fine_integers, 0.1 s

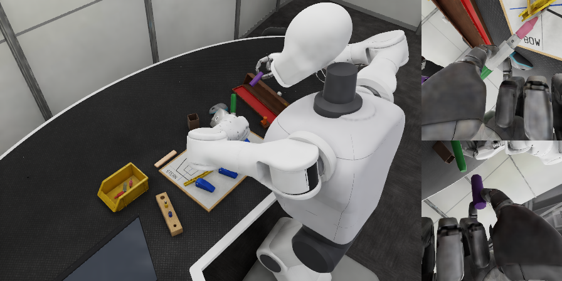R 458 -295 254, 18 85 -50, -98 16 -9, 19, tips -50 -83 194, -48 -110 195, -28 -79 95, -8 -80 88, 11 -87 81. L 479 -149 85, 6 -72 -69, 94 27 -20, 17, tips -46 87 188, -47 115 190, -26 85 90, -5 87 85, 13 92 75. Camera -201 729 1111, 47 -50 -73, -73 -68 0
45755,-29461,25414,-14617,16292,7426,1865,-4971,-8287,19398,-4765,-11036,19460,-2808,-7880,9457,-753,-8035,8825,1125,-8652,8085,47950,-14876,8483,14185,20636,-8287,1657,-4593,8652,18766,-4696,11505,19016,-2648,8474,9045,-499,8723,8466,1263,9236,7512

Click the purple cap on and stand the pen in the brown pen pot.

45758,-29464,25403,-14623,16308,7403,0,-4972,-8283,19400,-4763,-11033,19458,-2810,-7884,9452,-753,-8033,8826,1125,-8652,8084,48407,-15924,8923,14164,20453,-8540,0,-4606,8625,18779,-4686,11479,19008,-2648,8474,9045,-499,8723,8466,1261,9239,7510
